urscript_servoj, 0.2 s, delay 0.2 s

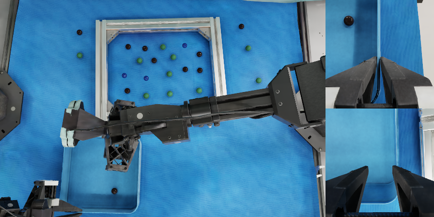R joints 9 38 -25 2 62 12, -89 103 92, -7 25 -97, 99 -6 -8, 28. L joints -65 8 44 -104 -44 54, -258 193 62, 0 -73 -68, -100 0 0, 3. Camera -159 11 791, 21 -3 -98, 2 -100 3
servoj([0.1484, 0.6651, -0.4450, 0.0299, 1.0860, 0.2093]) # right
rq_move(144) # right
servoj([-1.1273, 0.1421, 0.7726, -1.8156, -0.7648, 0.9395]) # left
rq_move(245) # left

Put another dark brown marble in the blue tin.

servoj([0.0335, 0.6398, -0.4066, -0.0013, 1.1225, 0.1354]) # right
rq_move(143) # right
rq_move(255) # left
